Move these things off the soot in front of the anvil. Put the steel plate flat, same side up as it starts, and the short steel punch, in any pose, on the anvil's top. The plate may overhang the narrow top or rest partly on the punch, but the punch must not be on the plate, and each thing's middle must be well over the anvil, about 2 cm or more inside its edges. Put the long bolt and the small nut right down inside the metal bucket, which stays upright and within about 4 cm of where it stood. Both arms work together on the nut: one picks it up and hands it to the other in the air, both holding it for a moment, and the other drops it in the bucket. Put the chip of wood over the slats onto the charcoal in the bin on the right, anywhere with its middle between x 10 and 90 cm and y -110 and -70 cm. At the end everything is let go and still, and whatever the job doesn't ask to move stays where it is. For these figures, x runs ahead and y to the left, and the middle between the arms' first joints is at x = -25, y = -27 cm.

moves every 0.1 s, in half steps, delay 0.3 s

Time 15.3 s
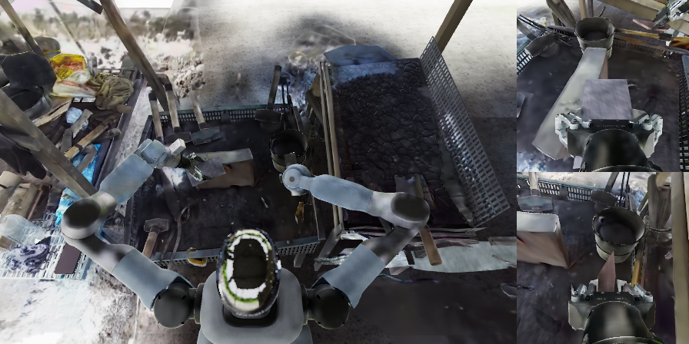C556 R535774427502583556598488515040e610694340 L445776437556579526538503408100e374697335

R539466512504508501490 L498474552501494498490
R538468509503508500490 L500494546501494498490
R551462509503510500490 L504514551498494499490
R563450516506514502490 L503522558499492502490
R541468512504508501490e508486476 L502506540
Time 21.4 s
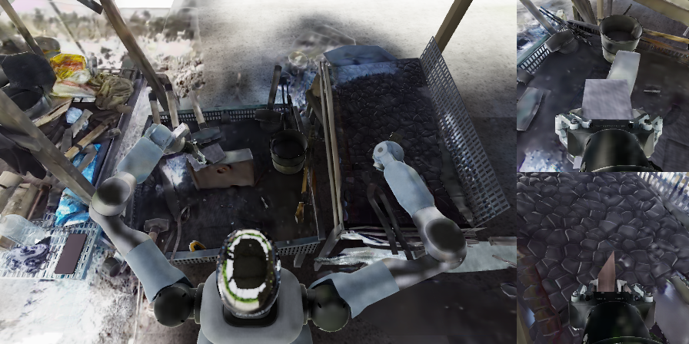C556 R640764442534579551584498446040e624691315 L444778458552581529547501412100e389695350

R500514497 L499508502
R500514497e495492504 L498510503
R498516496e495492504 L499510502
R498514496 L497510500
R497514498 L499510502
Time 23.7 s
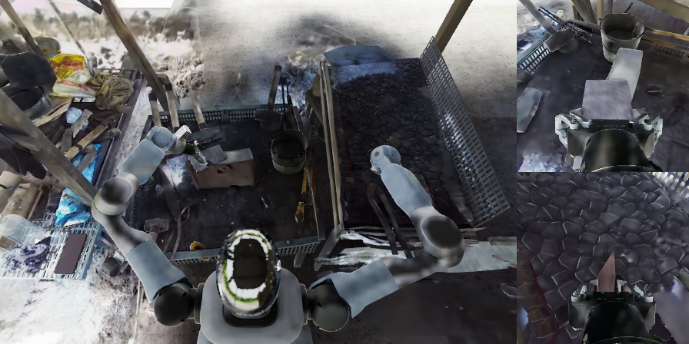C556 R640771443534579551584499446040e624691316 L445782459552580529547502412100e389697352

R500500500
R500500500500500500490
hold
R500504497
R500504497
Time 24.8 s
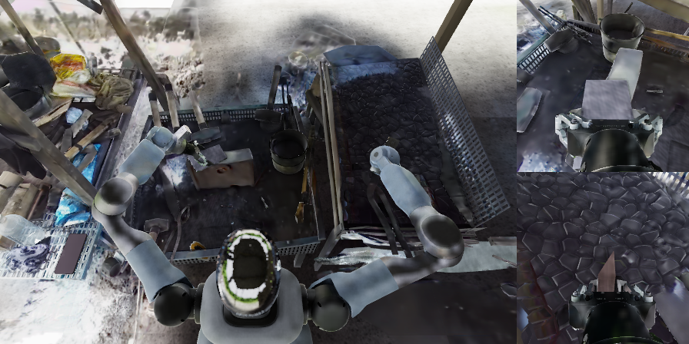C556 R640771443534579551584499446040e624691317 L445782459552580529547502412100e389698352

hold
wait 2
R492490494 L501488496498498499500
R484480488500496500500 L503474492500496497500
R453462482500488500500 L514454475500488490500
R430450476498482499500 L529442456499480484500
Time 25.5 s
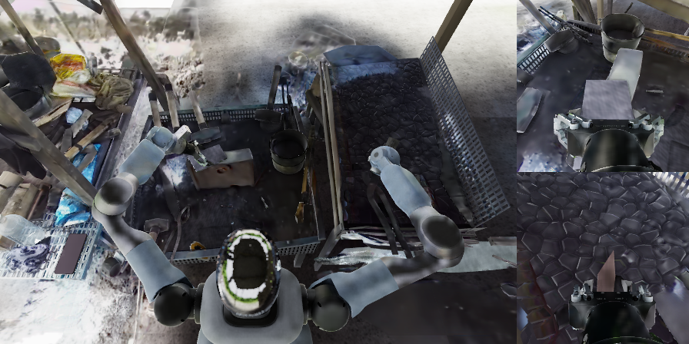C556 R640771443534579551584499446059e624691316 L445782459552580529547502412103e388697351

R419452483501480498500 L536456450499482484500
R427462490501480498500 L539476452498484486500
R430472489498482499500 L535488454497484488500
R458480496500490500500e493480492 L524492468499492492500e487482475
R454482497501488498500e492478494 L526496470500490493500e491480478
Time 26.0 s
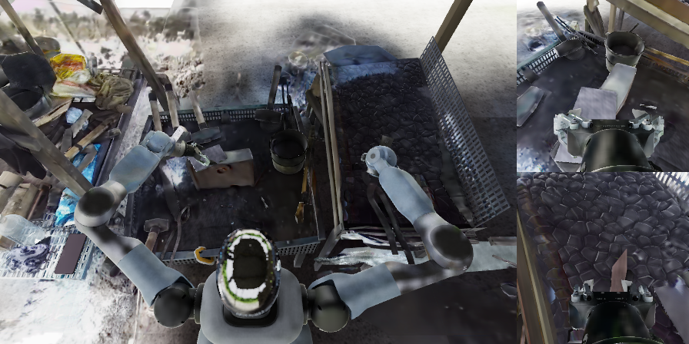C556 R626762438528579555590498457059e626690310 L449772453555575537560496420103e380695341

R441480495501482498500 L522504469499482492500
R425476496500478500500 L531506456496484489500
R454484497500488500500 L523504470498492493500
R453486499500488497500e487472500 L528502474500490493500
R437486497500482497500e482466501 L528506474499482492500e493490482
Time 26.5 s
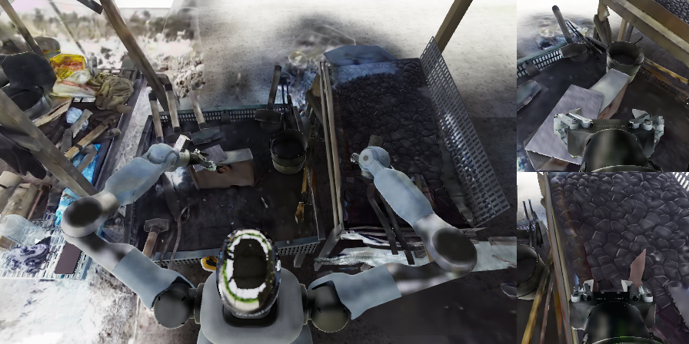C556 R612758437521579558595497470059e625686308 L455771445555570545571489430103e375694333

R425482496500478497500 L538512461496484489500e497488485
R458492496498488499500 L522510474496492495500
R454494497500488500500 L523518477498488496500
R437490497500482500500e480468503 L527522481498480493500
R421490495498478499500e474458505 L542530464495482491500
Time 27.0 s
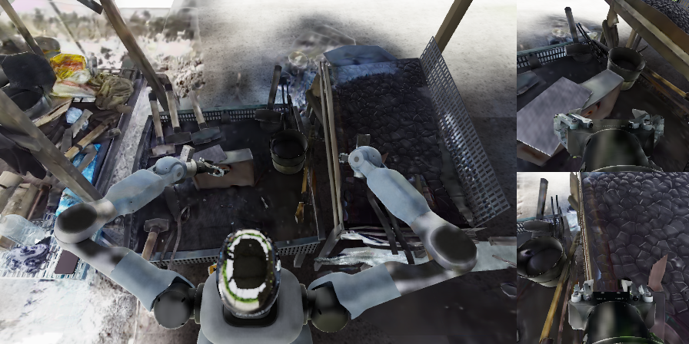C556 R598754436513579560599496483059e622681308 L461773439554567551578482440103e372694330

R457492497500488497500 L527518478496490495500
R458500496500486497500 L529524482497490498500
R440500496498482499500 L533534490496482495500
R424500494498478499500e469460511 L547546475494482495500
R452498496500486500500e466456504 L529530482496490499500
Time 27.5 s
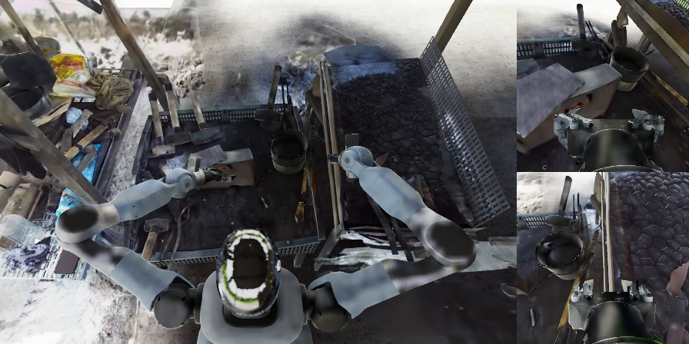C556 R584753435505579561600496497059e618676309 L467778435549565558585477453103e372696331

R461504495498488499500 L533532487496490499500
R444512495498482499500 L535544497494480498500
R425514493498478499500 L549560485490482500500
R452508493498486499500e466466512 L531536489494490501500
R455512496498486499500e460460512 L529536492496490502500
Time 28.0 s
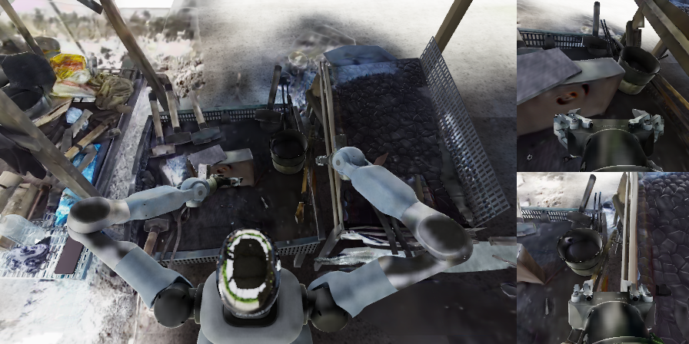C556 R570754434496580560599496512059e613669311 L474787434541566563591473469103e377697339

R446520494498484499500 L535546497493482502500
R435528490498480499500 L549558489490482503500
R458516493498486499500 L529534495496490502500
R456518494497486500500e467476517 L529532492496488502500
R444528495497482500500e458474526 L535540491493480502500
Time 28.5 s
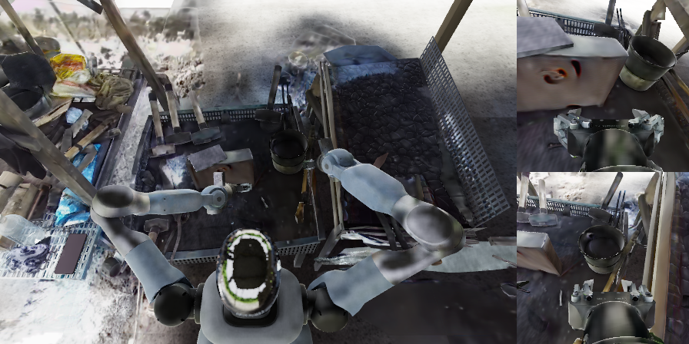C556 R555758433487580558596496527059e607664315 L483799431530571564595473485103e389700352

R443536492497482498500 L553550483492482504500
R468526493498490499500 L532530492496490502500
R484508498 L533528487494488501500e538542526
R494498501e476480499 L538538484492478504500e554556534
R497498500e471476498 L552544475492480504500
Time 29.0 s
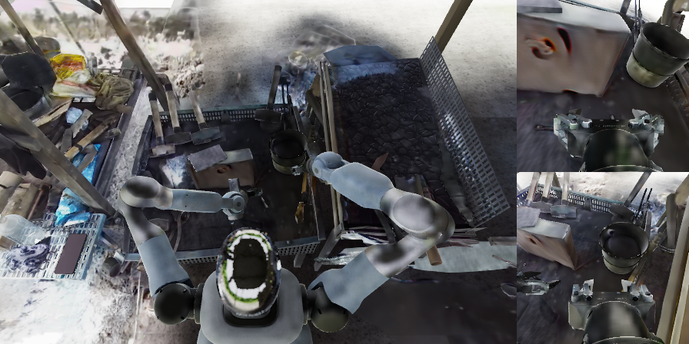C556 R542764431479582554591496541059e600661321 L492809429519575563597475500103e404706363

L550542478492480504500
L543540480492478504500e565566524
L542536484493480502500e551576516
Re474480498 L527526488496488499500
Re470476500 L517522498497492500500
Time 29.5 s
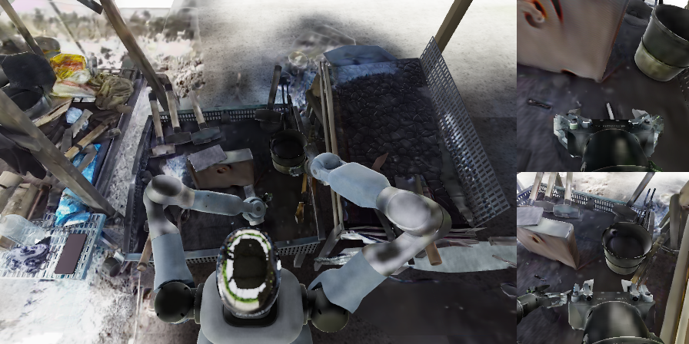C556 R541765431479581554591496542059e597659322 L501819424504579561596480519103e418716371

L510524507498490503500
L511524506499490502500e522544501
L508520506497490500500e513542500
L507520500496492499500
Re476482499 L508512503
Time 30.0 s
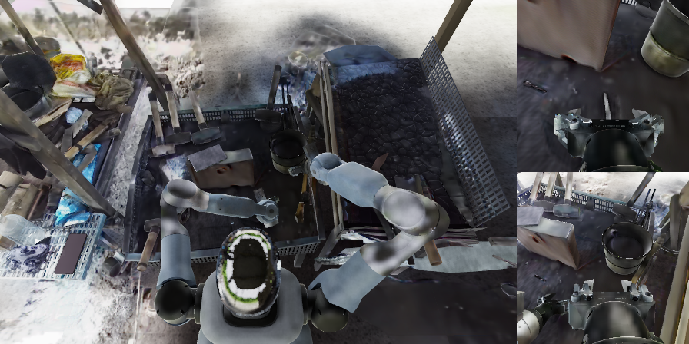C556 R541765431479581554591496542059e594657321 L507826422496581558594483530103e428727373

Re473482499 L503510502499496502500
L503510502
L505510504500496500500
L503510502500494500500
L502508501
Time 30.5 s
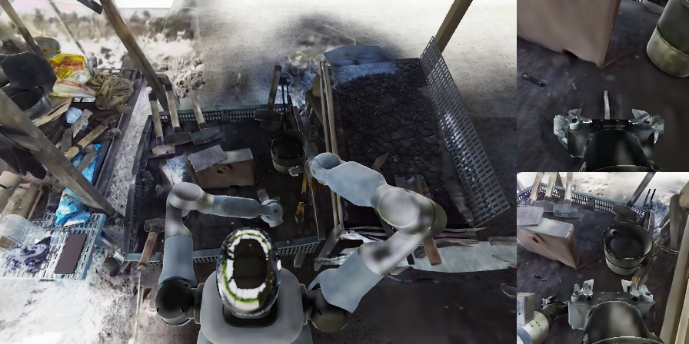C556 R541765431479581554591496542059e591655321 L508830422492583556592485536103e431733373

L500504503
Re486490499
Re487492500
hold
hold
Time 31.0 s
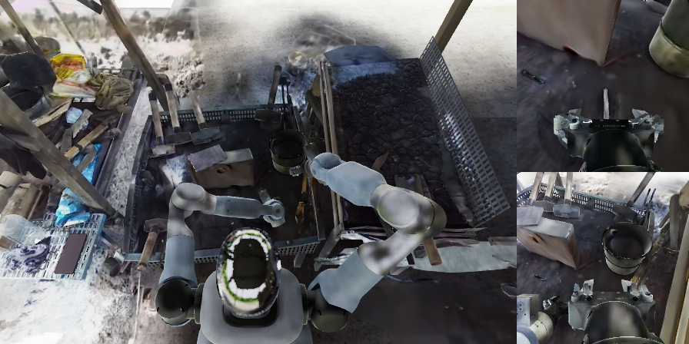C556 R541765431479581554591496542059e591655321 L509831423491583555591485538103e433734373

hold
L500502503500500500460
L499502504500500500460
L498506509500500500460
L497508510500502500460
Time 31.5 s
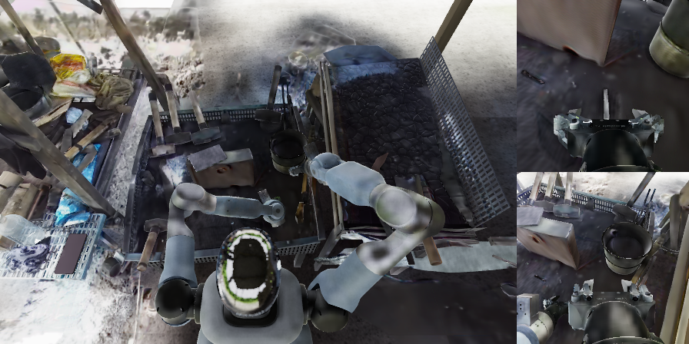C556 R541765431479581554591496542059e590654321 L509832423491583556591485538098e433734373

L495506509499500502471
L494506511499500502483
L496508512500500500495
L497508510
L495510509
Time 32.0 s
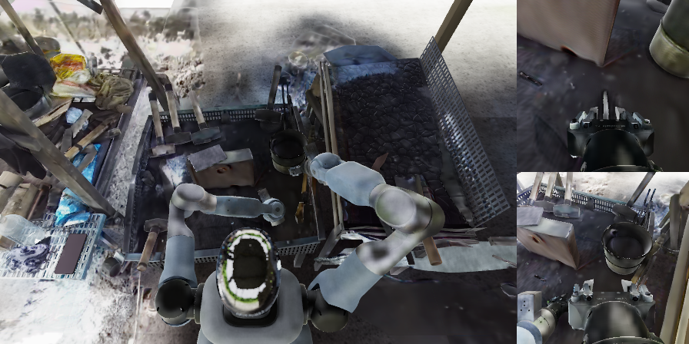C556 R541765431479581554591496542059e589654321 L509833425491583555591485538035e433735373

L496510512
L495510509
L496512505
L499514502
L500512500
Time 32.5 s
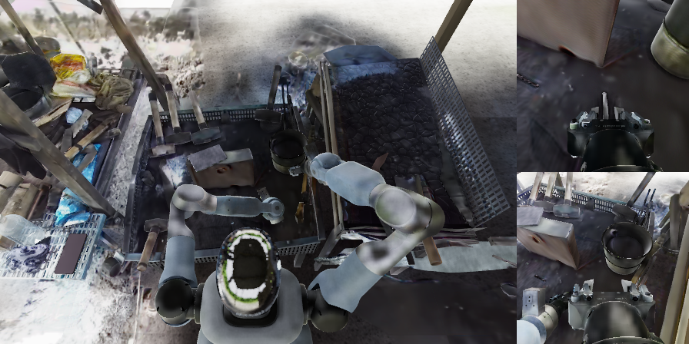C556 R541765431479581554591496542059e589654321 L508835427491583555591485538033e433736373

L499510502
L499510502
L499510502
L500500500
L500500500
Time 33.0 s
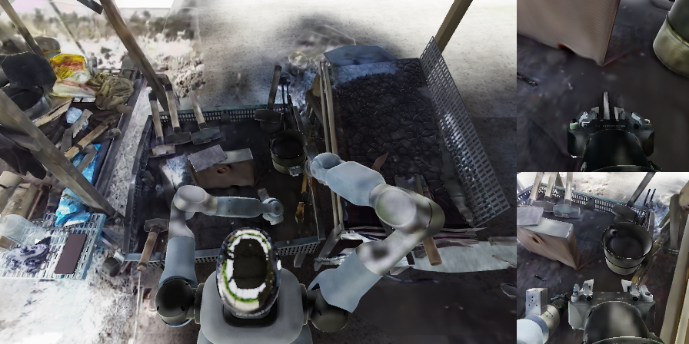C556 R541765431479581554591496542059e589654321 L508838427491583555591485538033e434738373

hold
hold
L500500500500500500468
L500500500500500500468
L500500500500500500480
L500500500500500500490
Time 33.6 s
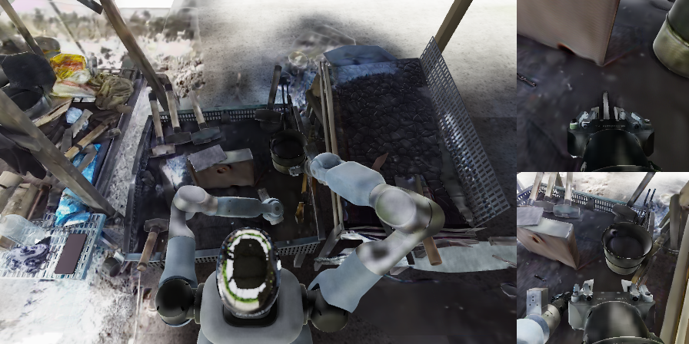C556 R541765431479581554591496542059e589654321 L508838428491583555591485538026e434738373

L500500500500500500490
L500500500500500500490
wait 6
L498486499
L498472496
L492436501
L485408506499500502490
L474392520500500503490
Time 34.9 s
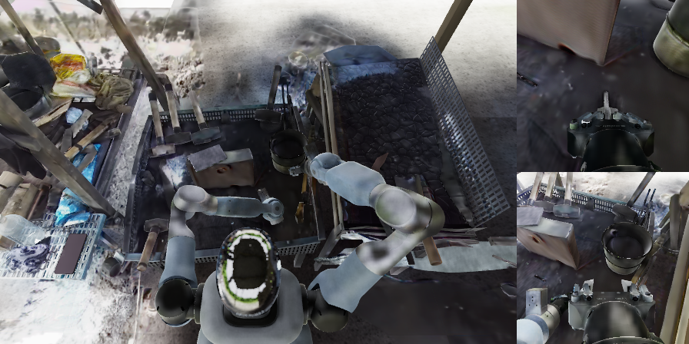C556 R541765431479581554591496542059e589654321 L508837427491583555591485538011e433736373

L466392527502500504490
L463392522501500506490
L467388513e462446491
L471384511503502502490e463448489
L473386509502500504490
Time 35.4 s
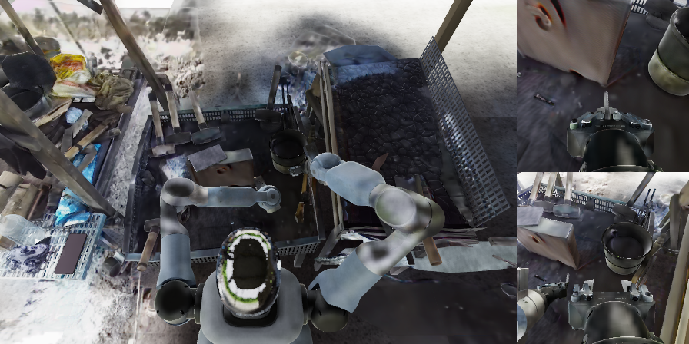C556 R541765431479581554591496542059e589654321 L501815430487583554592489538011e427723373

L471390518
L466392532503500502490
L455404551
L456414567502498504490
L455440571
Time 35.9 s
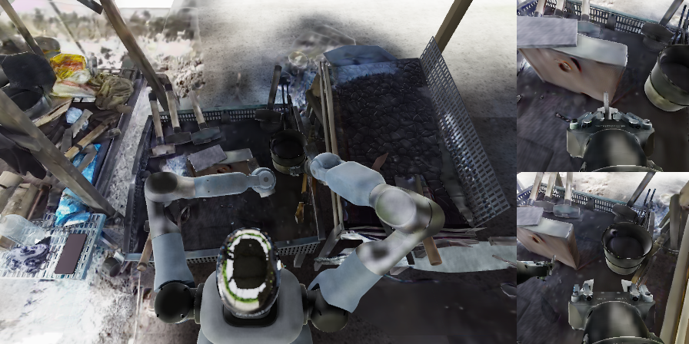C556 R541765431479581554591496542059e589654321 L492788433484583554592493538011e419710370

L464460566
L467474556499498502490
L475480539
L486496532
L491510528
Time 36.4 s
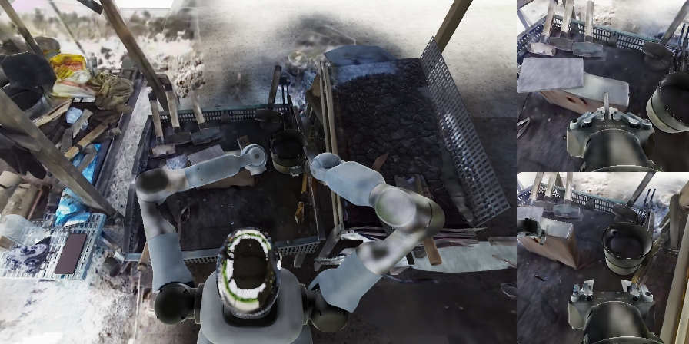C556 R541765431479581554591496542059e589654321 L482773448481582554592496538011e415704368

L489514527
L491514521
L492510517
L495508514499500502490
L495506514e505518506
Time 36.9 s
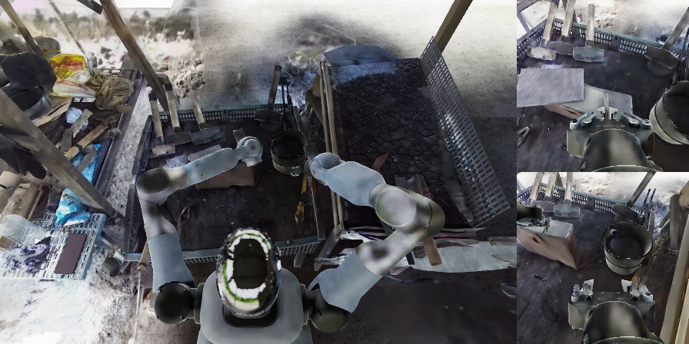C556 R541765431479581554591496542059e589654321 L478774456481582553592496539011e416705369

L495508514e504520505
L496510512
L497504510
L498500506
hold
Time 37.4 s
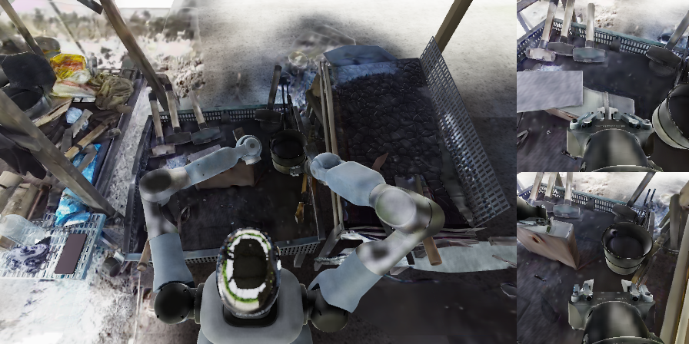C556 R541765431479581554591496542059e589654321 L477776459480583553592497538011e417708369

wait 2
L500500500
L500504500
L501508498
L500512497
L500512497
L498512496
L498514496
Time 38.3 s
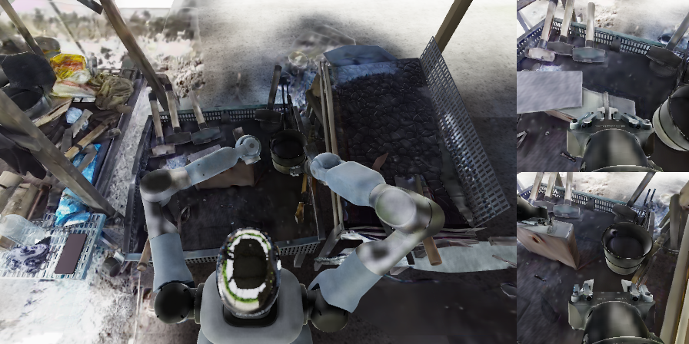C556 R541765431479581554591496542059e589654321 L477777460481582553592497539011e417709370

L500514497
L500512497
L501510498
L500500500
hold
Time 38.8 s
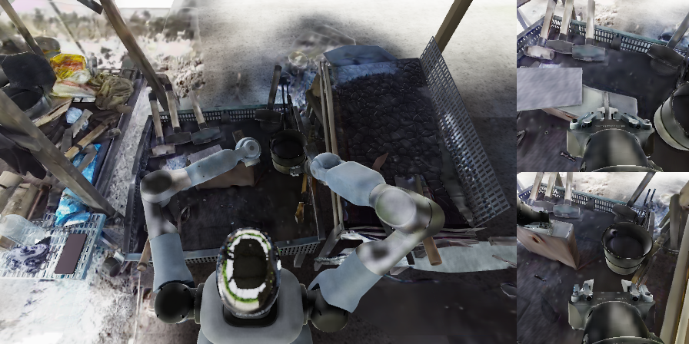C556 R541765431479581554591496542059e589654321 L477780459481582553592497539011e417710370

hold
hold
R500500500500500500469 L500502500500500500518
R500500500500500500469 L500502500500500500518
R500500500500500500478 L500500500500500500515
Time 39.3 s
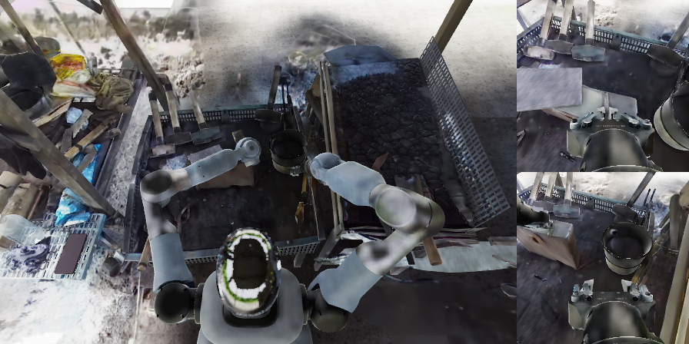C556 R541765431479581554591496542059e589654321 L477780460481582553592497538011e417710370

R500500500500500500494 L500500500500500500505
hold
hold
hold
R488508499498494499500 L498488496
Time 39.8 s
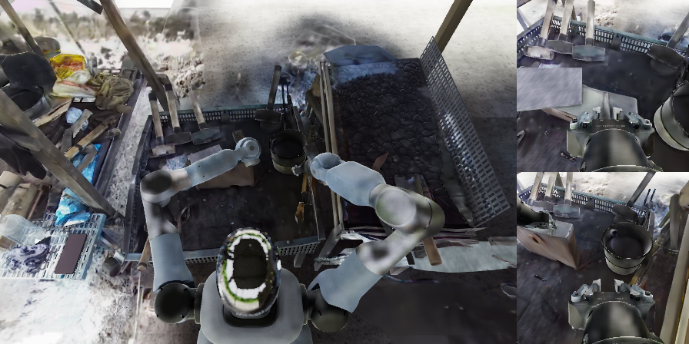C556 R541765431479581554591496542029e589654322 L477780460481582553592497538028e416709369

R477518497498490499500 L498474493
R461534495497484498500 L480464480500504497500
R448544493496478495500 L467462467498506496500
R450542492496480495500 L464468465498504496500
R449542494497480498500 L468486460496506495500
R446544494497478498500 L457500454496508495500
R445548493495476496500 L450506454496508495500
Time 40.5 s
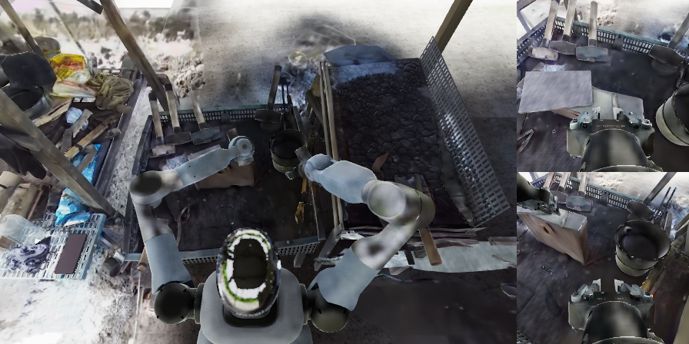C556 R533772429474583549584495553029e586655328 L471774455483583552593496537028e409707366

R465528496497486498500 L473504469498506496500
R466528499498488499500 L475512473497504498500
R454538497498480499500 L466522466497506498500
R443552492495476496500 L449530461495506496500
R468530498497488498500 L470520474497506498500
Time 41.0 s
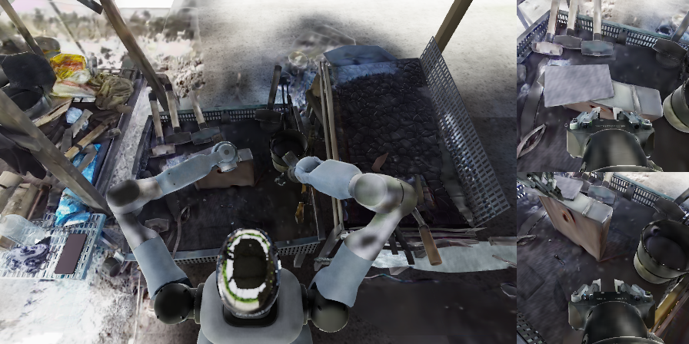C556 R521782428469585542574494567029e581659337 L461775446488586550594494533028e394707358

R464528500498488499500e500528530 L471526478
R454540500500482497500e499540537 L465538473498506499500
R446552494497478498500 L453550466494506498500
R467530497498486499500 L473530479
R468528503500488500500 L477532485
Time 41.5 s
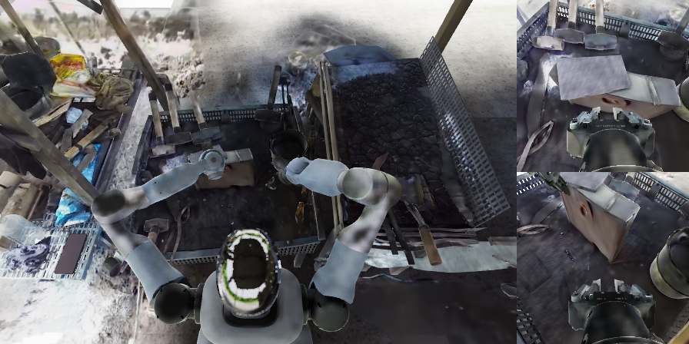C556 R510792427465587534562494578029e576665346 L452781439493587549596492528028e384710351

R456540501498482499500e493544535 L469544484500504500500
R445552496497480498500e490556543 L457560477496504502500
R467530500499490502500 L477538485
R467530500499488502500 L481538488
R456540501500482500500 L475550491498502499500
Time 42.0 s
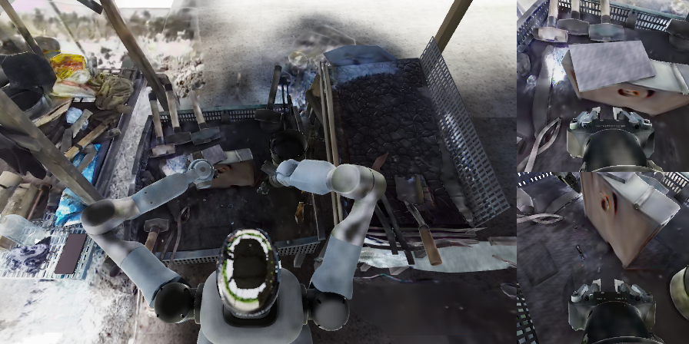C556 R500802425462589527548494588029e572674355 L443791434495588547596492526028e377715344

R444550497498478499500e482558537 L464568485496502502500
R466528499500488500500e506548522 L477542490
R464526500499490502500 L480542493
R454534500500482500500 L477552497499502502500
R440544496500476500500e475560529 L467570490
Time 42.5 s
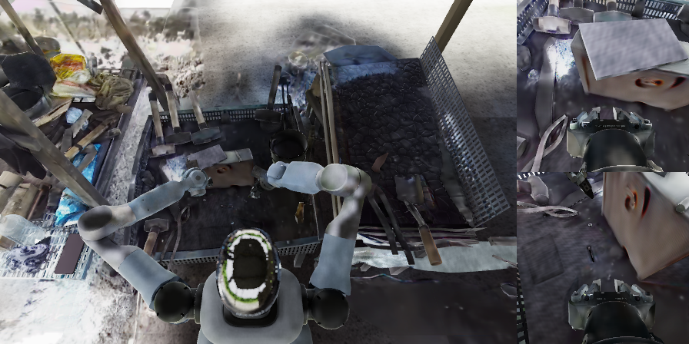C556 R489812424459589520534495594029e568684362 L437803432495589546597493524028e373719340

R464526500500486500500e501550518 L479542494498502503500
R464524500502490501500 L483544489498502503500
R452532501503484500500 L485554491498504503500
R442538493500480500500e474558520 L482566481496504505500
R463524499500488500500e499554514 L486542489
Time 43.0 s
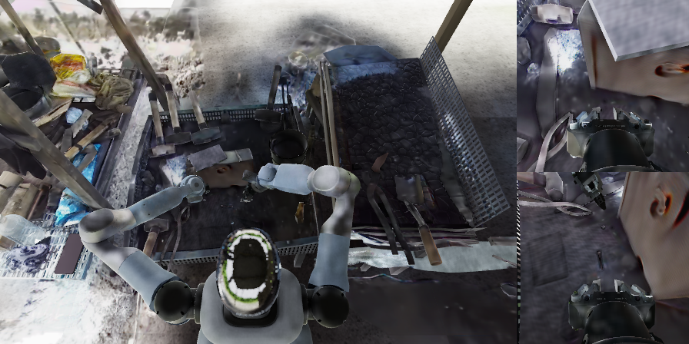C556 R479821423457589514520495598029e564696368 L432815431494589545597495522028e372722339

R476522505500494503500 L494536495499504502500
R478524506502494501500 L496534505
R479526501500494500500 L497534500498502503500
R482522501e504544505 L499526502e511494516
R491518505501498498500e515546504 L499520504499502502500e509490512
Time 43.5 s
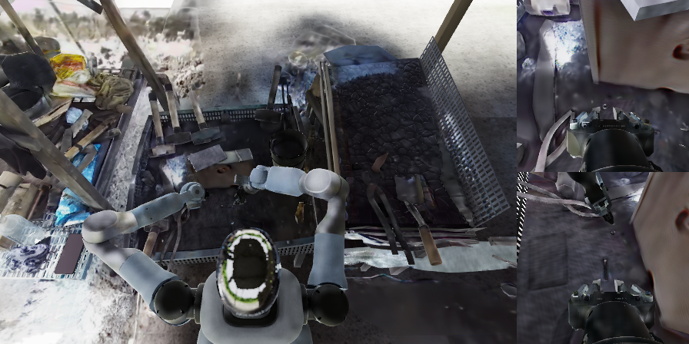C556 R469828423455589509508494600029e560706371 L430826429494589544598497519028e373725339

R489512501499498502500 L496514505
R490508503 L498512503
R492508504502498501500 L499512502500502500500
R492508501e507526500 L499512502
R494510501e510530500 L499510502
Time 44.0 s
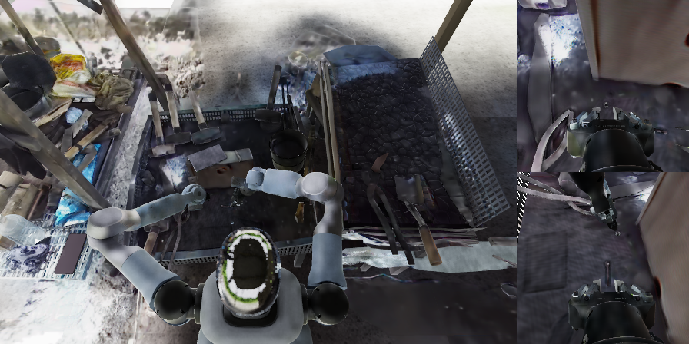C556 R465833422456589507504494600029e558714372 L429832429493590543599499517028e375725342

R494508501499500502500 L500510500e507490510
R498504503 L500508500500502500500e507488510
R498500503
Re504512501 L498498503
Re506512499
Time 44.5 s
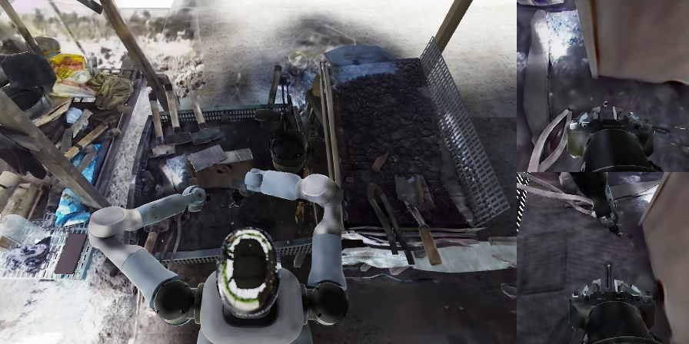C556 R463835422455589507502493600029e559718372 L430835429494590543599499516028e375725343

hold
R503500502
hold
R503500502
hold
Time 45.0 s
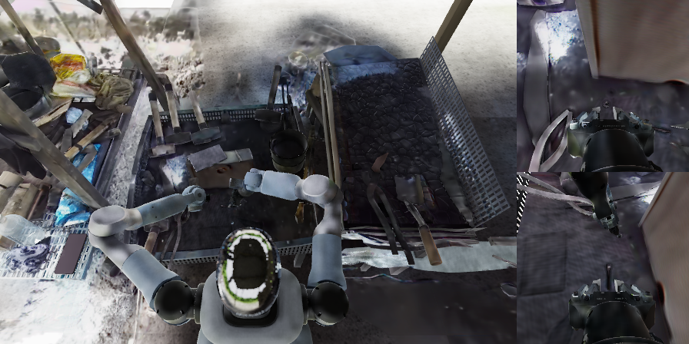C556 R462835422455589507502493600029e559719372 L429835430494590543599499516028e376724343

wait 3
R499502502 L500502503
R496504502 L500504503
R493506502 L500508503
R490508500 L500510503
R488508499500498500500e497522500 L498512503
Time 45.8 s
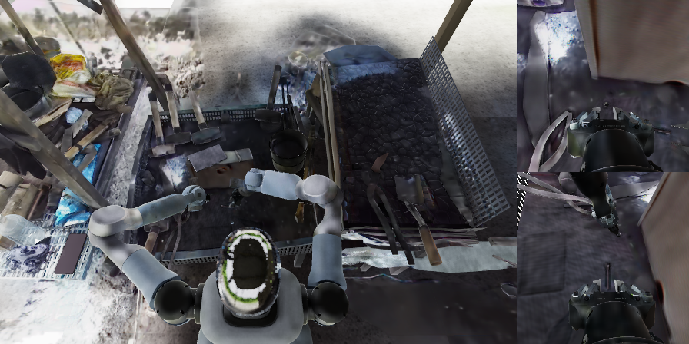C556 R463835423455589507502493600029e559720372 L429835430494590543599499516028e376724343

R490506500e500522500 L496508502
R492504501 L497508500
R496506505 L500510503e509494512
R490508503 L500512503e510494513
R488506499 L496508505
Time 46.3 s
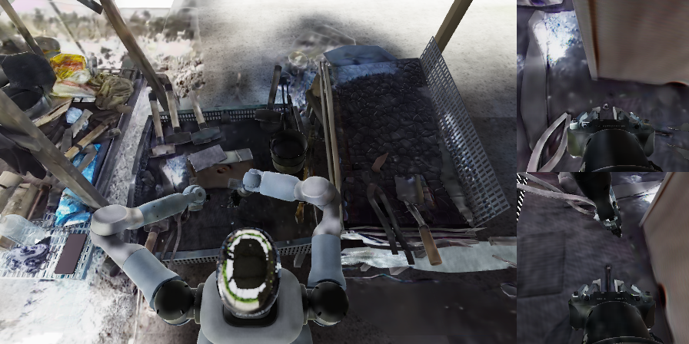C556 R461837423455589507501493600029e558723373 L429837431494590543599499516028e377725344

R491508498500496500500 L498508503
R493508502e497520500 L499510502
R492510501e497522500 L499514502
R493508500 L497512500
R497508500 L498512499
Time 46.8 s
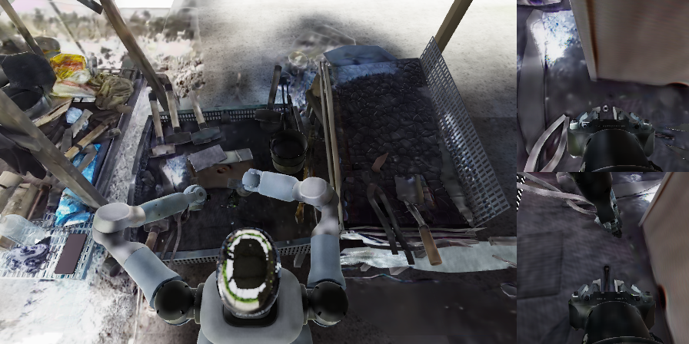C556 R460839424455589506500493600029e557725373 L429838433494590543599499515028e378724346

R496510499 L498512499
R495512496 L498514496
R497508498 L497510498e507492508
R497506500 L500510497e508492509
R500500500 L500500500
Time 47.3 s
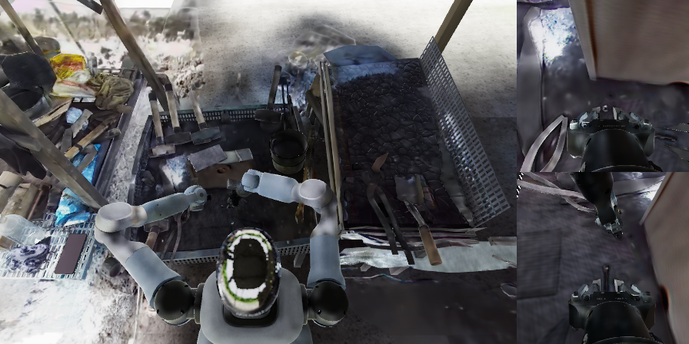C556 R460841424455589506501494600029e557728373 L429841433494590543599499515028e379725347

R500500500 L500500500
hold
hold
hold
hold
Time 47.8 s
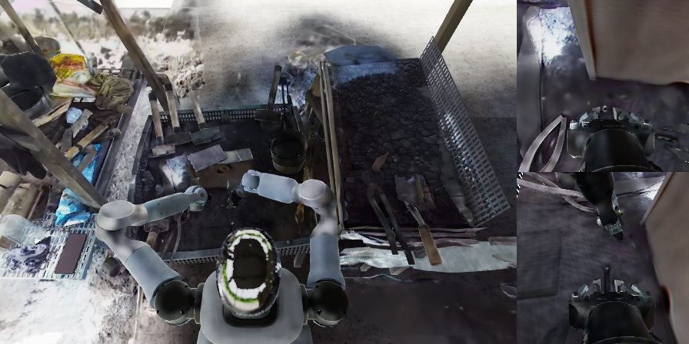C556 R459841424455589506500493600029e556729373 L430841433494590543599499515028e380724348

hold
R498502499
R498504499
R498508499
R498510499
R498512499
R497510498
R498512496
R500500500
R500500500
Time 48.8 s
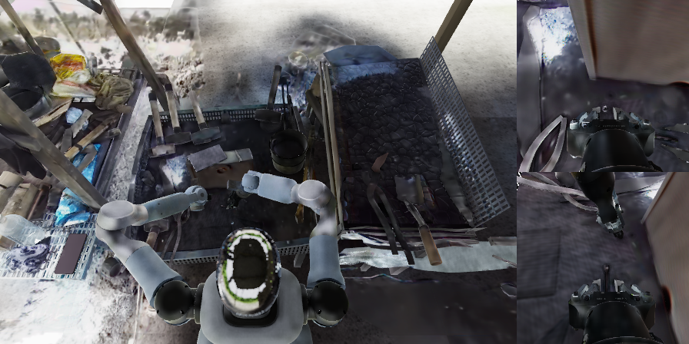C556 R459843424455589506500493600029e556729373 L430841433494590543599499516028e380724348

hold
hold
hold
hold
R501502498500500500471 L500500500500500500472
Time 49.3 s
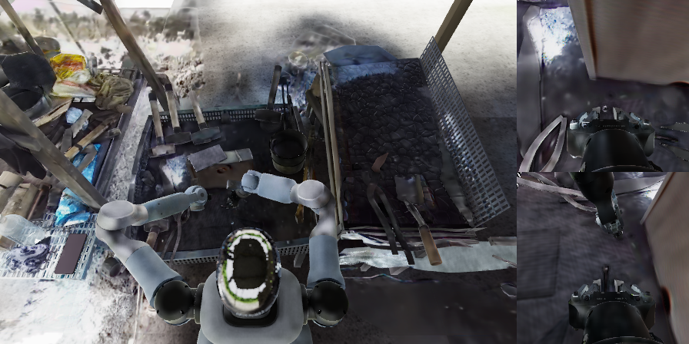C556 R459843425455589506500493600029e555729373 L430841433494590543599499516028e380724348

R500502500500500500471 L500500500500500500472
R500500500500500500482 L500500500501500498483
R500500500500500500493 L502500501501500498489
R500500500502500501493 L502500501500500500489
R500500500502500501493 L503498500500502500489
hold
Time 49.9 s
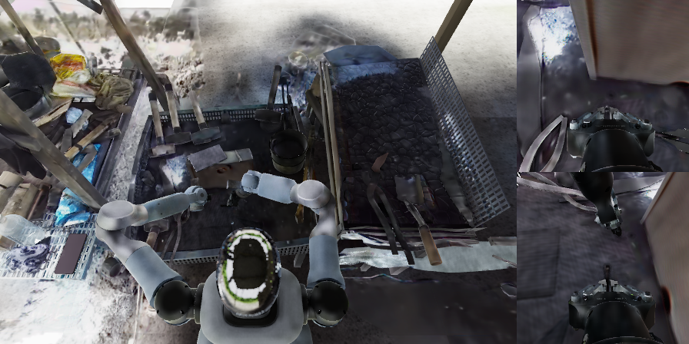C556 R459843425455589506500493600008e555730373 L429842433494590543599499516012e380724348

hold
hold
hold
hold
hold
